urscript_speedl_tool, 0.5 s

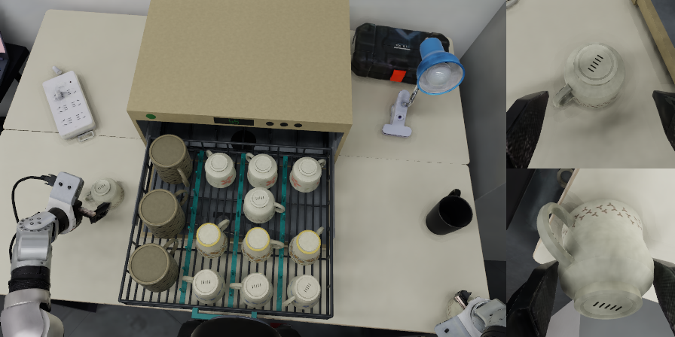R 454 921 70, 24 96 13, -48 0 88, 66. L -358 877 306, 27 71 65, 93 -2 -37, 78. Camera 958, 0 92 40, 100 0 0

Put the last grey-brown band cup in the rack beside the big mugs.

speedl(in_tool([0.000, 0.000, 0.000, 0.00, 0.00, 0.00]), a=5) # right
rq_move(108) # right
speedl(in_tool([0.002, -0.004, 0.031, -0.10, 0.02, 0.10]), a=5) # left
rq_move(14) # left
